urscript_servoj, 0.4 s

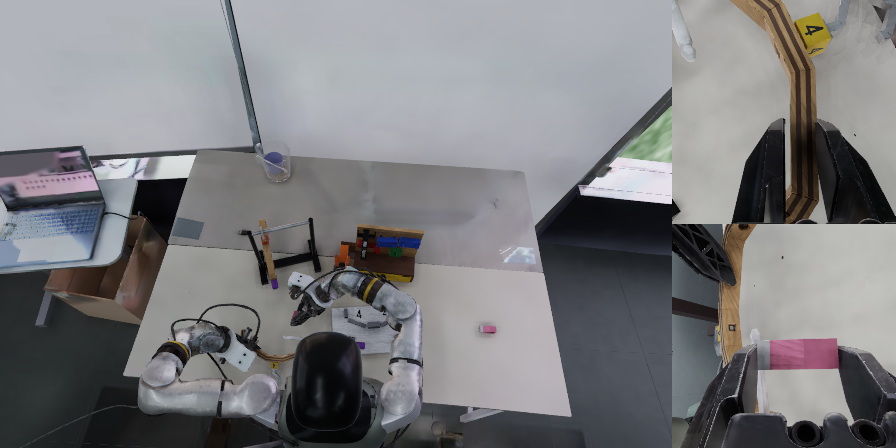R joints -89 -23 78 23 87 50 36, 230 97 105, -33 63 -70, 83 -16 -53, 42. L joints -97 108 -133 -11 -3 -46 -29, 146 201 76, 4 -54 -84, -83 45 -33, 14. Camera -90 -17 1136, 51 2 -86, 4 -100 0
servoj([-1.5503, -0.4070, 1.3628, 0.4063, 1.5241, 0.8764, 0.6239]) # right
rq_move(122) # right
servoj([-1.6951, 1.8936, -2.3143, -0.1844, -0.0513, -0.7995, -0.5126]) # left
rq_move(211) # left

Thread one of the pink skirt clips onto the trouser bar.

servoj([-1.6094, -0.2181, 1.3720, 0.5983, 1.5237, 0.8899, 0.7412]) # right
rq_move(255) # right
rq_move(255) # left
